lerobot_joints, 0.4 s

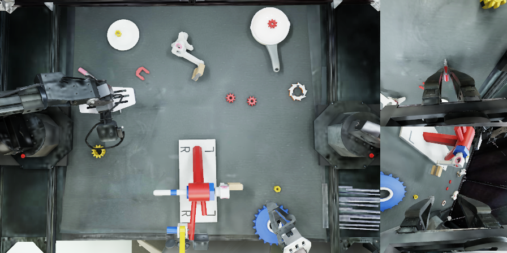R joints 60 10 14 -43 95 37, -188 -197 167, 66 40 -63, 53 34 77, 60. L joints 21 -4 46 0 46 101, 100 225 27, 0 -1 -100, -16 99 -1, 12. Camera -21 -3 832, 6 1 -100, 0 -100 -1
{"right_j1.pos": 59.8, "right_j2.pos": 10.0, "right_j3.pos": 14.5, "right_j4.pos": -42.6, "right_j5.pos": 94.5, "right_j6.pos": 37.0, "right_grip.pos": 98, "left_j1.pos": 21.3, "left_j2.pos": -4.0, "left_j3.pos": 46.2, "left_j4.pos": -0.5, "left_j5.pos": 46.1, "left_j6.pos": 101.4, "left_grip.pos": 19}

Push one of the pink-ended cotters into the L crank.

{"right_j1.pos": 59.8, "right_j2.pos": 10.0, "right_j3.pos": 14.5, "right_j4.pos": -42.6, "right_j5.pos": 94.5, "right_j6.pos": 37.0, "right_grip.pos": 100, "left_j1.pos": 21.3, "left_j2.pos": -8.2, "left_j3.pos": 42.7, "left_j4.pos": -0.5, "left_j5.pos": 53.4, "left_j6.pos": 101.3, "left_grip.pos": 0}
